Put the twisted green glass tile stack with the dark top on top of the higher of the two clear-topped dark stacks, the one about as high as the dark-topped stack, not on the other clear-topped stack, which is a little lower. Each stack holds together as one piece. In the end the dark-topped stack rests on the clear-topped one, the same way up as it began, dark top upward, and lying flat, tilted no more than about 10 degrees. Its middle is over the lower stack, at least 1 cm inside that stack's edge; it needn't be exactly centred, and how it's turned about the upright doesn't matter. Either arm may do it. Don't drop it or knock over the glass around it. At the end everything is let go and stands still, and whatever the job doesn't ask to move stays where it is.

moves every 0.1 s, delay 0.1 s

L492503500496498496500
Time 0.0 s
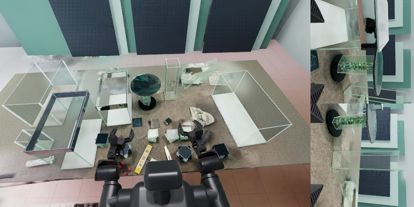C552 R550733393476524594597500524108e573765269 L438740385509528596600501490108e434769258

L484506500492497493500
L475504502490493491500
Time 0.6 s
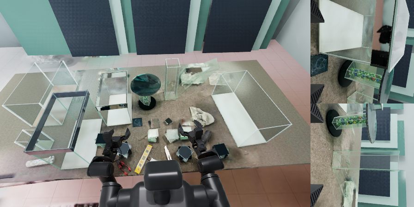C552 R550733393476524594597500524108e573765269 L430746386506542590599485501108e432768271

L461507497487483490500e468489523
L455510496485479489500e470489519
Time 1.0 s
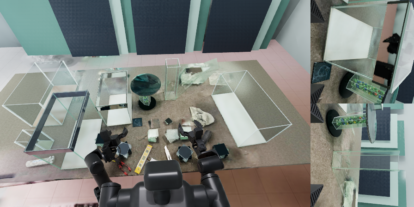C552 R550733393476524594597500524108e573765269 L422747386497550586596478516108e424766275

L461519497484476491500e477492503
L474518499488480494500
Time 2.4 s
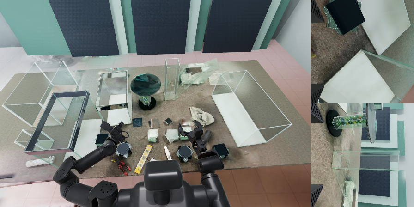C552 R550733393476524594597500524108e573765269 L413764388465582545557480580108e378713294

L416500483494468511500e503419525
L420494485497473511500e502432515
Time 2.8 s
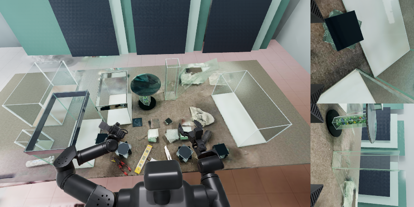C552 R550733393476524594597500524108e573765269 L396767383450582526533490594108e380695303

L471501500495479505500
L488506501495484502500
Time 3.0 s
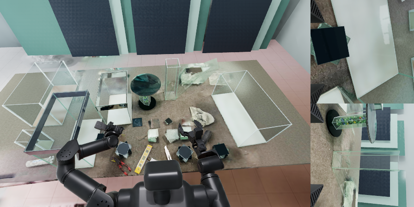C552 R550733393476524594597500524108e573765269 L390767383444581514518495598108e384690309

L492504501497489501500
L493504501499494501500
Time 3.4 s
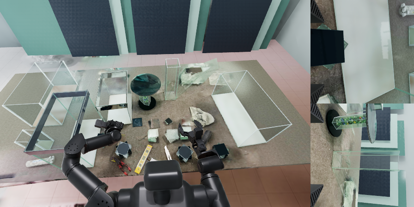C552 R550733393476524594597500524108e573765269 L387770382442582504506499600108e389688314

L494502502500498501500
L493503501499497501500
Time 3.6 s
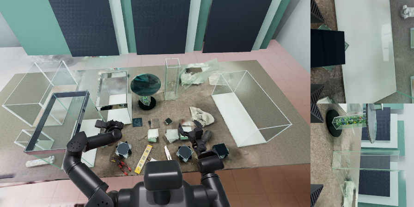C552 R550733393476524594597500524108e573765269 L386770383442581504505499600108e391686316

L496504500499497501500
L498503500
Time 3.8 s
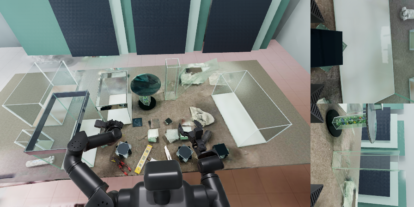C552 R550733393476524594597500524108e573765269 L385771383441581502503500600108e391686316

Le503495502
Le503494502
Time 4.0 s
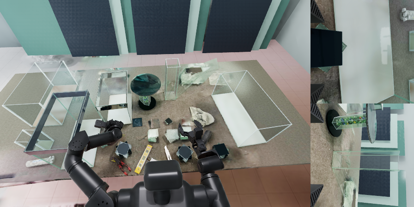C552 R550733393476524594597500524108e573765269 L385772382441581501502500600108e392686317

L500498502
hold
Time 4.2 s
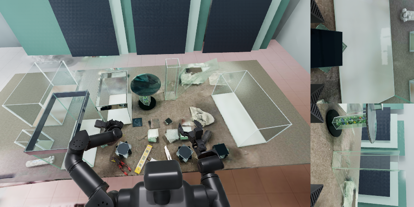C552 R550733393476524594597500524108e573765269 L385772383441581501502500600108e392686317

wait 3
L497508497
L494517494
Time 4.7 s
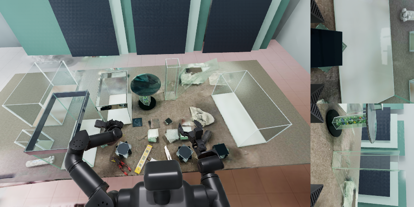C552 R550733393476524594597500524108e573765269 L384772383441581502502499600108e392686317

L489524492
L487525493
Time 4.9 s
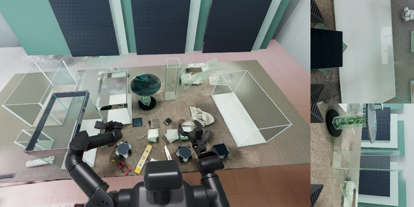C552 R550733393476524594597500524108e573765269 L383777382441581502502500600108e391688317

L487521495
L489517497
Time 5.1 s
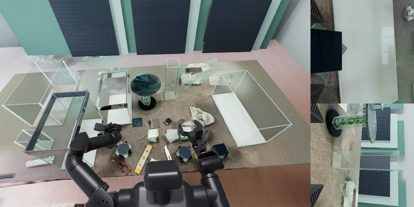C552 R550733393476524594597500524108e573765269 L380781381441581502502500600108e391690316

L493511499
L495507499
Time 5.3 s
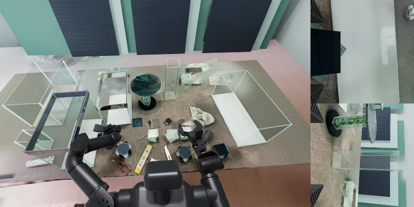C552 R550733393476524594597500524108e573765269 L379783380441581501502500600108e390692316

L498503500500499499460
L499501499500499499460
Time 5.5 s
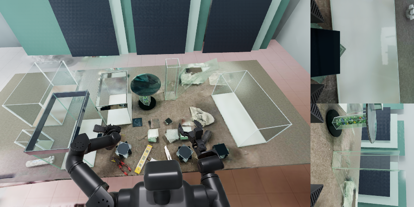C552 R550733393476524594597500524108e573765269 L378784380441581501502500600105e390692316

L500500500500500500460
L499501500500500500460
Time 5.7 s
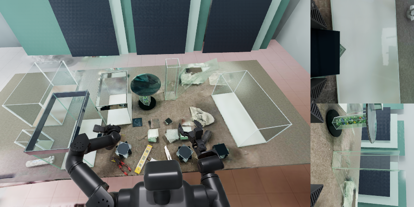C552 R550733393476524594597500524108e573765269 L378784380442581501501500600089e390692316

L499500500500500500460
L499500500500500500460
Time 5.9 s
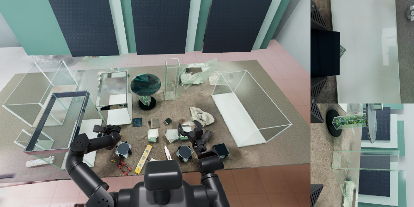C552 R550733393476524594597500524108e573765269 L378784380442581501501500600089e390692316

L499500500500500500460
L502494500
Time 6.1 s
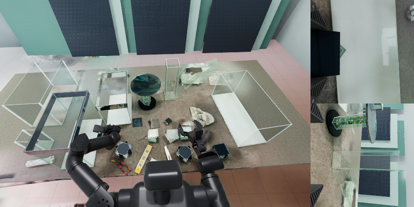C552 R550733393476524594597500524108e573765269 L378784380442581501501500600089e390692316

L505489500
L512475500
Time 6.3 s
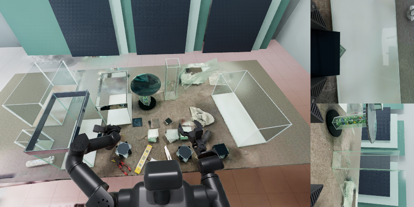C552 R550733393476524594597500524108e573765269 L379784379442581499501502600089e390691316

L516462503
L520459505504501501490
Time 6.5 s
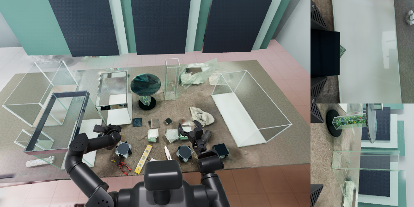C552 R550733393476524594597500524108e573765269 L382778377442581498501503600089e390688316

L520464503503501501490
L512479502
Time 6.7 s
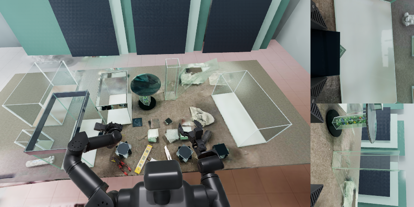C552 R550733393476524594597500524108e573765269 L386772377441581499502502600089e391685316

L504489504
L500494505
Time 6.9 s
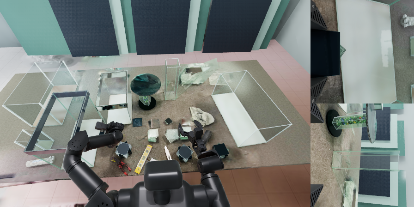C552 R550733393476524594597500524108e573765269 L387771377441581499502502600089e391684316

L500494505
L500494505
L500494505
L500494505
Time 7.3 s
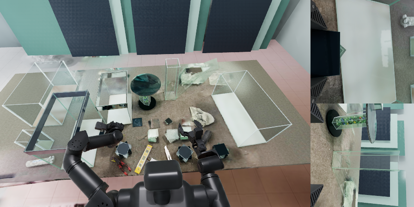C552 R550733393476524594597500524108e573765269 L387770377441581500502502600089e391684316

L500496503
L500498502
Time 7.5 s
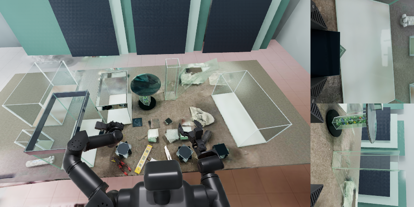C552 R550733393476524594597500524108e573765269 L387770378441581500502501600089e391684316

hold
hold
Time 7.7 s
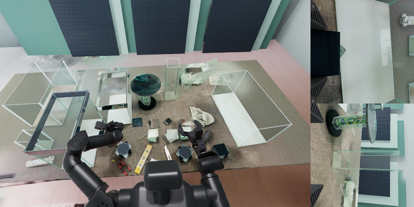C552 R550733393476524594597500524108e573765269 L387770378441581501502500600089e391683316

L510488495500503500490
L520477490500506500490
L528479486501507500490
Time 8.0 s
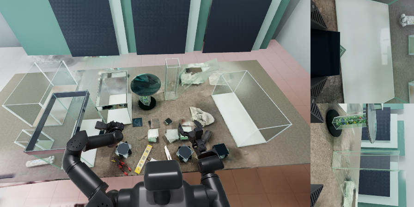C552 R550733393476524594597500524108e573765269 L391765377441581503505500600089e391681315

L530487484501507500490e510478502
L533492481499508500490e514478506
